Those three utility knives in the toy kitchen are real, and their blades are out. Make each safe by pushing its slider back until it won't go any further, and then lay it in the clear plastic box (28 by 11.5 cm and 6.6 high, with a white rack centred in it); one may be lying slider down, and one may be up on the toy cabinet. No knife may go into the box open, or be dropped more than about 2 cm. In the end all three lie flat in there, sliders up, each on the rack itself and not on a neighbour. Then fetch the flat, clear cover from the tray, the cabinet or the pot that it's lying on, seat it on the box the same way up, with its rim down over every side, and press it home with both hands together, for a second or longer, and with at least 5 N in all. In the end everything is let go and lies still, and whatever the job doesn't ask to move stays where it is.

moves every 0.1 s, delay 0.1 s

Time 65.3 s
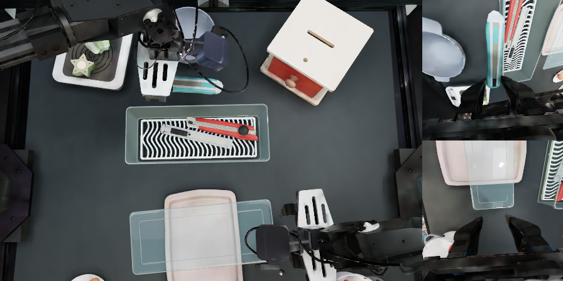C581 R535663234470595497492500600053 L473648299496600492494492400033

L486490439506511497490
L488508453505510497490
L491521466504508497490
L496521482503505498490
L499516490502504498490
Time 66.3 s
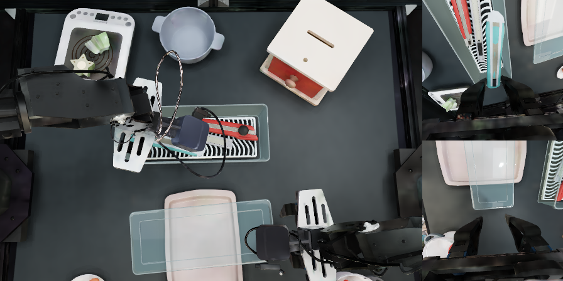C581 R535663234470595497492500600053 L466655279497600500479499402033

L505496499
L504497499
L503498500
L502498501
L502498501
L502499501
L502499501
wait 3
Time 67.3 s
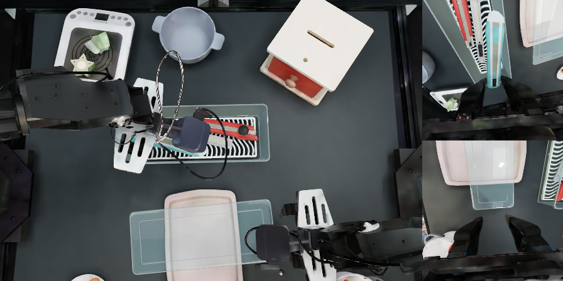C581 R535663234470595497492500600053 L467654279499600500479500402033

hold
L502505499499496500490
L503509497499493500490
L504521497499493500490
L503531497499495501490
L499536496499497502490
L496536497
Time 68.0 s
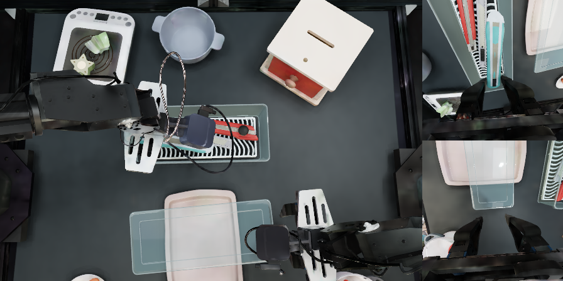C581 R535663234470595497492500600053 L470660278501600500487500401033

L495529497
L494523497
L494517497
L494514498
L494510498
